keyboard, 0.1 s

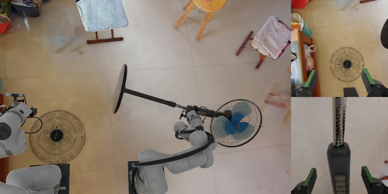R 737 2084 491, 15 81 57, 18 -59 79, 90. L -389 1462 330, -4 87 49, 100 2 4, 91. Camera 2250, 16 95 27, 99 -17 0

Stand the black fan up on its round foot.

R> d2 f10 w7 x3
